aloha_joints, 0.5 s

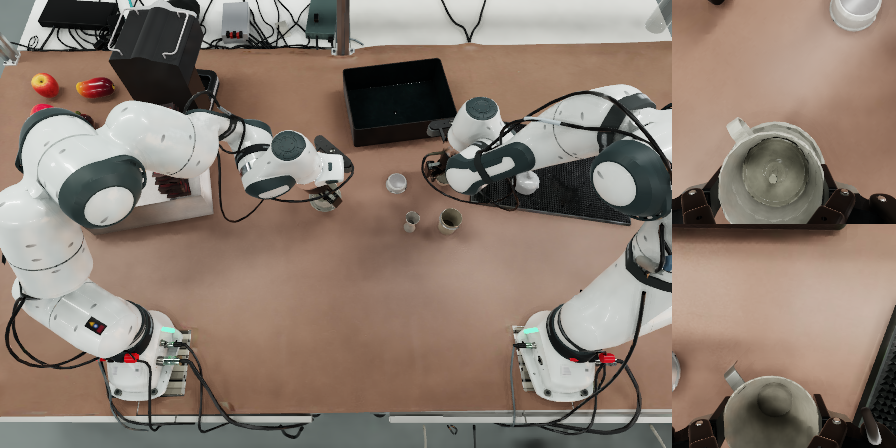R joints 20 16 7 -138 -9 159 24, 458 -288 46, 8 1 -100, 18 -98 0, 70. L joints -30 22 -19 -129 27 163 -26, 386 62 80, 19 -19 -96, -71 -71 0, 76. Camera -191 18 1187, 40 1 -92, 0 -100 -1
[-0.522, 0.379, -0.326, -2.249, 0.476, 2.847, -0.460, 0.85, 0.344, 0.277, 0.120, -2.405, -0.150, 2.771, 0.422, 0.78]

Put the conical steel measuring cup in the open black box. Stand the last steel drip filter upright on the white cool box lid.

[-0.482, 0.339, -0.369, -2.268, 0.416, 2.802, -0.398, 0.40, 0.335, 0.233, 0.137, -2.422, -0.127, 2.729, 0.407, 0.33]
